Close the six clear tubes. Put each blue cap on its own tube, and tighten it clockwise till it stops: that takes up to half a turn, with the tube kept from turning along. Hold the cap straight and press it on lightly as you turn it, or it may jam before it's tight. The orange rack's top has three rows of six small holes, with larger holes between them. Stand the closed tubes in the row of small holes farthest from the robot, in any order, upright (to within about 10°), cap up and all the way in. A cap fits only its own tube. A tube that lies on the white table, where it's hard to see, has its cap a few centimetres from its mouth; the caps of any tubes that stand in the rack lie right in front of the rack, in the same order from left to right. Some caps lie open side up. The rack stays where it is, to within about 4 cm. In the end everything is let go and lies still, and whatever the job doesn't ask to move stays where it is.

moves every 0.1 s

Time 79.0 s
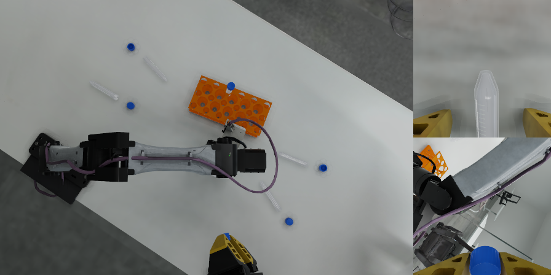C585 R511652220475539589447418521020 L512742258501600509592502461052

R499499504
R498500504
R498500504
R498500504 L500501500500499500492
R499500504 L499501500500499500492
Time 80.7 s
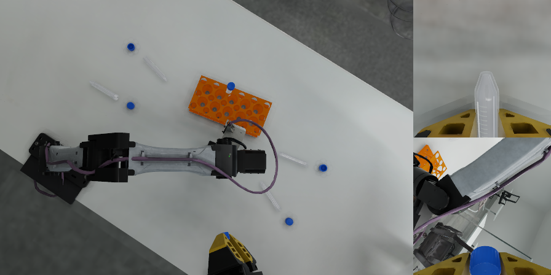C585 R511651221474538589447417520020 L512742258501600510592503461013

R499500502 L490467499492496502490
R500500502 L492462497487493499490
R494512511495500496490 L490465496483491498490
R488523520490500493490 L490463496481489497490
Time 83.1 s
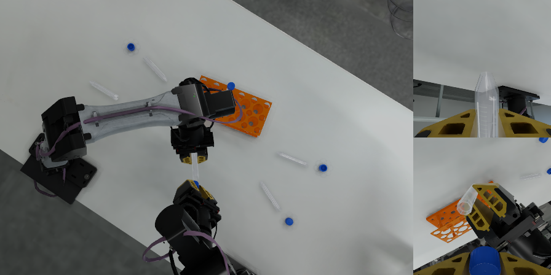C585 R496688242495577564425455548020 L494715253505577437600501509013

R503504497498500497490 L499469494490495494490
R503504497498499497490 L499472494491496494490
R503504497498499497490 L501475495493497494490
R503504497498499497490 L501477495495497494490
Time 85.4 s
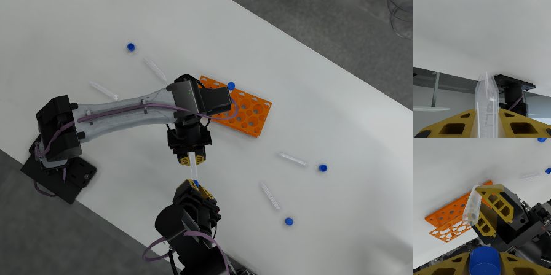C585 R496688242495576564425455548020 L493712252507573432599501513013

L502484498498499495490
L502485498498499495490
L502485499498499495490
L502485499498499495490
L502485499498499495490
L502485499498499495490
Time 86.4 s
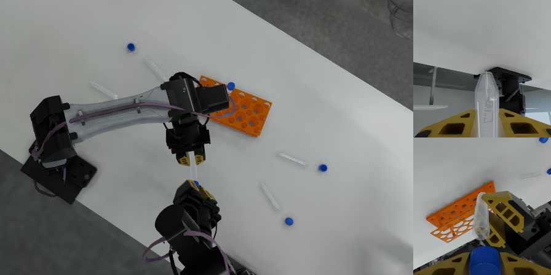C585 R496688242495577564424455548020 L493708252511572431599498514013

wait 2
R500501499
R502503498499500498490
R503504497498500497490
R503503498
R503503499
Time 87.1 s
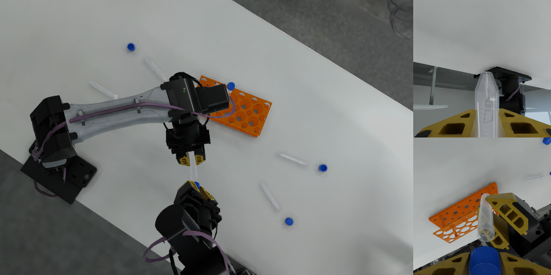C585 R496689241496578563424457549020 L493708252511572431599498514013

R502501500
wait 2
R500502503
R500504504500499499490
R499506506
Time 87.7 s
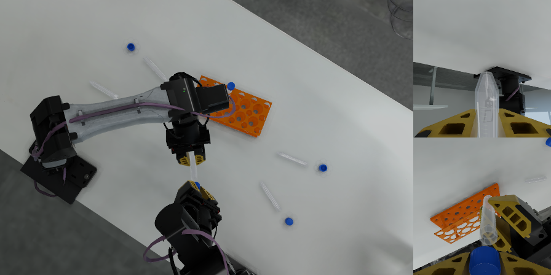C585 R496690241497579562423459549020 L493708252511572431599497514013

R497507507501497500490
R496507508501497501490
R496506509501497502490
R495503507501498502490
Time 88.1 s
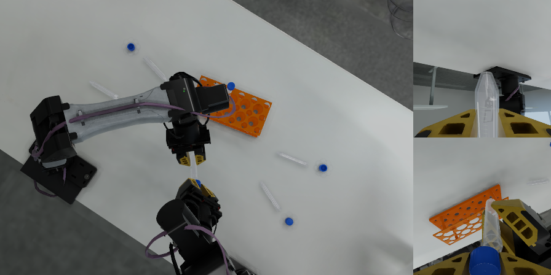C585 R497692243497579562422460547020 L493708252511572431599497514013

R495501505501498502490
R495500504
R496500503
R496501502
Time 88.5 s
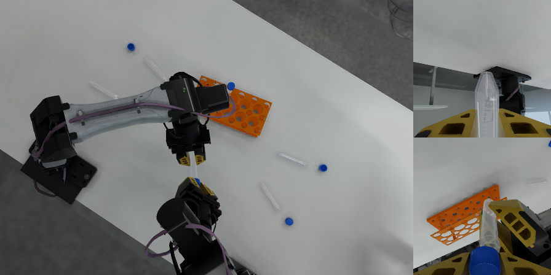C585 R496692243497578562421460547020 L493708252511572431599497514013

R496501502
R497501502
R497500502
R497500502
R497500502
R497500502
R497500502
R497500502
R498501501
hold
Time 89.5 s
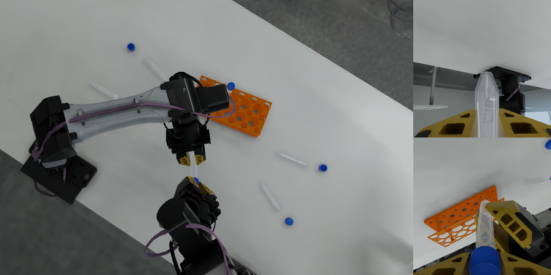C585 R496692244495578562421458546020 L493708252511572431599497514013

hold
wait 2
R500502502
R500504504500501501490
R500506505
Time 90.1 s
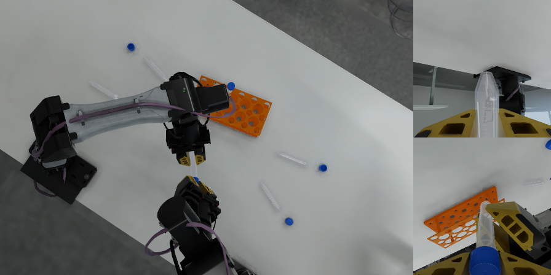C585 R496693244495578562422458546020 L493708252511572431599497514013

R499506506
R499506506
R499507506500501501490
R499506506 L501498498498500500490
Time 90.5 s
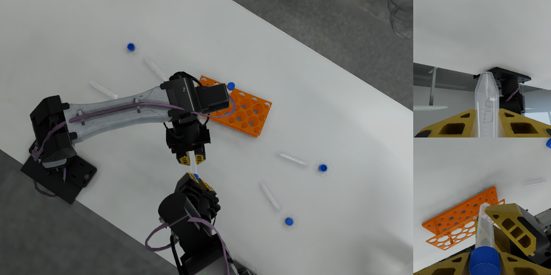C585 R496695246495578563423457547020 L493708253512572432599497514013

R499508507 L501496496496500500490
R499508505498513510490 L501496495496500500490
R499508504496524519490 L501496494496500500490
R499507502495534527490 L501496493496500500490
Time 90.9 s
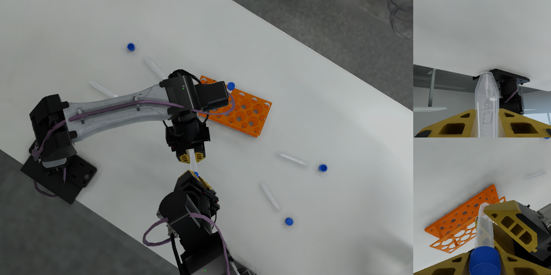C585 R496695247495577563433450555020 L493708254512573432599497514013

R499507502495539531490 L501495492496500500490
R499506502494542533490 L501495492495500500490
R499506502494543535490 L502495492495500500490
R499506502494544535490 L502495492495500500490
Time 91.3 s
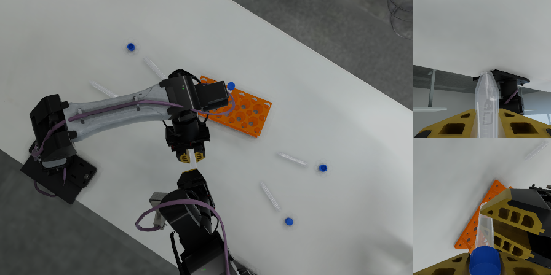C585 R497696246495578562475439575020 L493708254512573432599497514013

R499506501494545536490 L502495491495500500490
R499506501494545536490 L502495491495500500490
R499506501494545536490 L502495491495500499490
R499505501494545536490 L502495491495500499490
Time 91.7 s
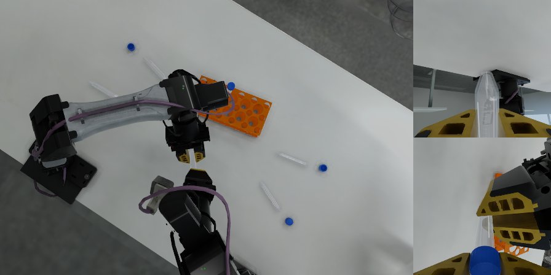C585 R497697245495579561528442577020 L493708254512573432599497514013

R499505501494545536490 L502495492495500499490
R500504500494544535490 L502495492496500499490
R500504500494544535490 L502495492496500499490
R500503500495544536490 L502495492496500499490
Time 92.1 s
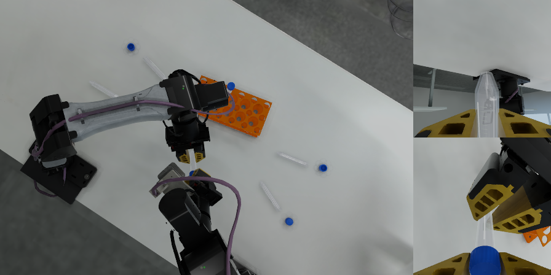C585 R496699244494580560572462558020 L493708254512573432599497514013

R500503500495545536490 L502495492496500499490
R500503500495545536490 L502495492496500499490
R500503500495545536490 L502495492496500499490
R500502501496527521490 L502495492496500499490
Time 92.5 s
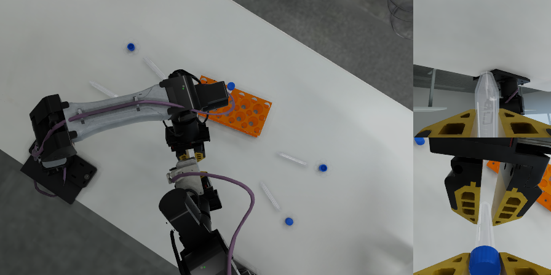C585 R495699243493580560596490525020 L493708254512573432599497514013

R500501502498509507490 L502495492496500499490
R500501502498507505490 L502495493496500499490
R500501502498511508490 L502496493496500499490
R500501502497516513490 L502496493496500499490
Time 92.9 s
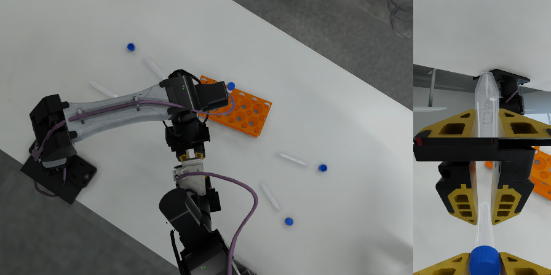C585 R495699243492580560599497517020 L493708254512572432599497514013

R500502502497520516490 L502496493496500500490
R499502502497525519490 L502496493496500500490
R500502502496529523490 L502496493496500500490
R500499500497528522490 L501497495498500500490
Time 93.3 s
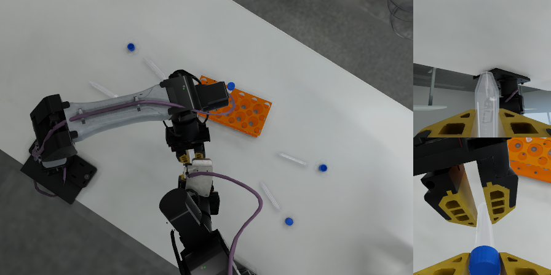C585 R494699243492580559599512498020 L493708253511572431599498514013

R499497499497527521490 L501499497
R500496498497522517490 L502499498500500499490
R501497499496535527490 L502499499
R501497500495549538490 L503499500
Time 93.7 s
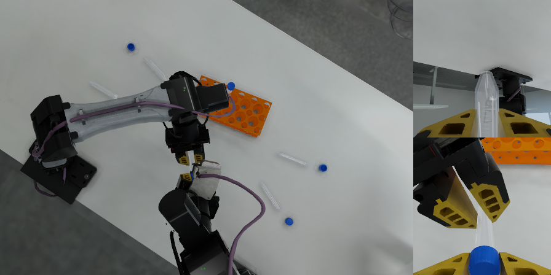C585 R493699242491581559594527478020 L492708253510572431599499514013

R501497501494561547490 L503499501
R501496502494566552490 L503499501
R502496502494569554490 L503499502
R502496502494572556490 L503499502
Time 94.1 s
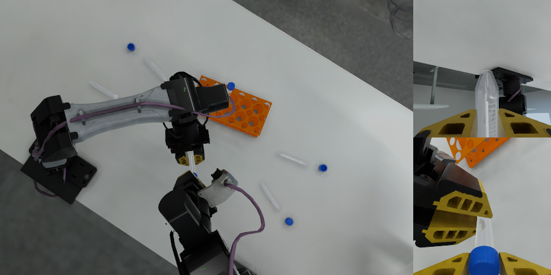C585 R491698242489580559553555435020 L492708252510572431599499513013

R502494501496553541490 L504499502
R502493500498533525490 L504499502
R502493500500520515490 L504499502
R502492501500514510490 L504499503
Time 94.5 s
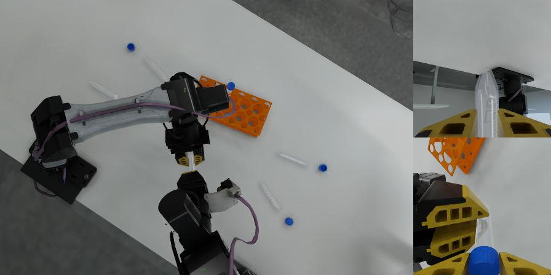C585 R491698243489580559523560423020 L492708252510572431599499513013

R503493501501512508490 L504499503
R503493501501511508490 L504499503
R503493501501511507490 L504499503
R503493501501511507490 L504499503
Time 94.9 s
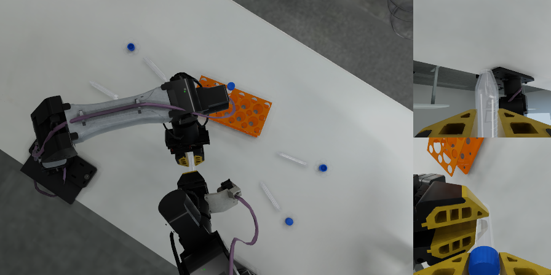C585 R491698242489580559521560423020 L492708252510572431599499513013

R503493502501511507490 L504499504
R503493502501510507490 L504499504
R503493502501510506490 L504500503
R503493502501510506490 L503499503
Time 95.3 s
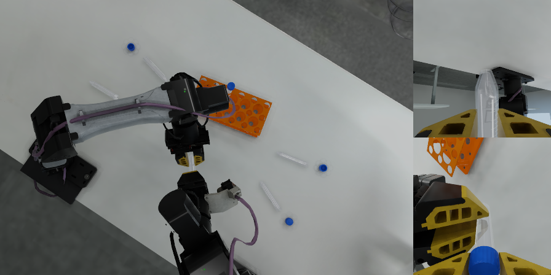C585 R491698243489580559520560423020 L492708252510572431599499513013

R503493502501510506490 L503499503
R503493502501510506490 L503499503
R503493502501510506490 L503499503
R503493502502514501508 L503499503
R504494503503518495500 L503499503
R506494503503518495500 L503500503
R505494504503513497508 L502500503
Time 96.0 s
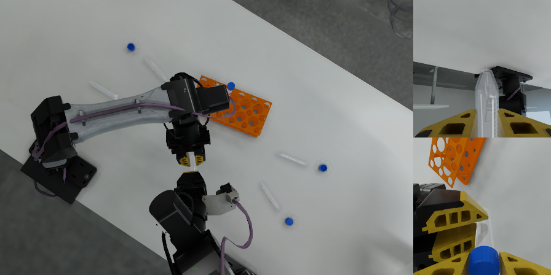C585 R492698243499580560515560421021 L493708252511571431599497513013

R503494503503509500500 L501500503
R502494503502506501500 L499500502
R501494503502505501500 L498500502
R501494503502504500500 L497500501
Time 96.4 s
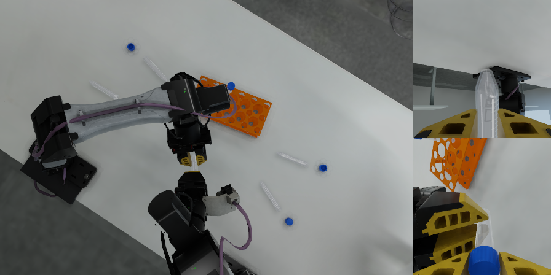C585 R492698243500579561513560421021 L494708252512571431599496513013

R501494503502504500500 L497500501
R500494503502504500500 L497500501
R500494503502504501500 L497500502
R500494503502504501500 L497500502
R500494503502504501500 L497500502
R500494503502504501500 L497500501
R500494503502504501500 L497500501
R500494503502504501500 L493500501500495507490
